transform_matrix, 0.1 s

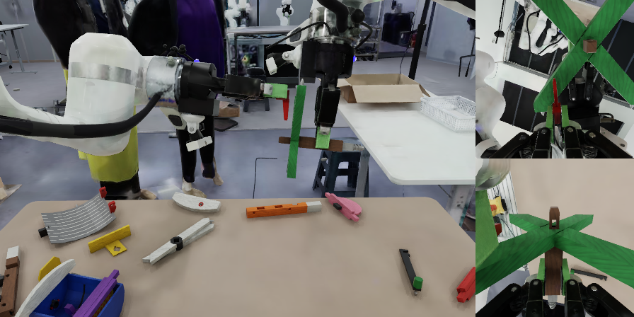R 489 -156 319, -36 11 -93, 92 -10 -37, 21. L 489 -80 409, -14 -99 -7, 93 -10 -34, 10. Camera -90 -28 567, 90 3 -44, 3 -100 -2
right matrix: 0.134 0.925 -0.357 0.489 0.989 -0.101 0.109 -0.156 0.065 -0.367 -0.928 0.319; gripper: 0.021
left matrix: -0.333 0.933 -0.138 0.489 0.116 -0.105 -0.988 -0.080 -0.936 -0.344 -0.073 0.409; gripper: 0.010

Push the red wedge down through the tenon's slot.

right matrix: 0.134 0.924 -0.357 0.489 0.989 -0.101 0.109 -0.156 0.064 -0.368 -0.928 0.319; gripper: 0.000
left matrix: -0.357 0.925 -0.131 0.488 0.097 -0.103 -0.990 -0.083 -0.929 -0.366 -0.053 0.403; gripper: 0.000
